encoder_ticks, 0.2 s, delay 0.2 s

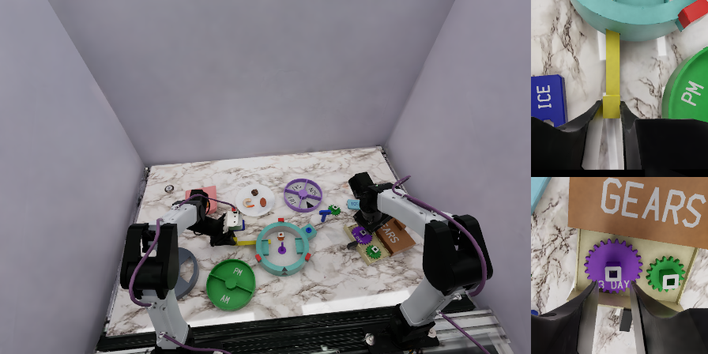R joints 7 96 66 -50 28 69, 321 -310 72, 19 -44 -88, -90 -43 2, 32. L joints -6 109 69 -44 51 84, 333 162 48, -4 -77 -64, -100 5 0, 15. Camera -100 73 882, 65 -4 -76, -9 -100 -2
2124,3146,2794,1483,2362,2838,32,1974,3293,2829,1546,2627,3006,15

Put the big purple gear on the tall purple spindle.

2125,3171,2746,1569,2351,2835,33,1974,3293,2829,1546,2627,3006,1
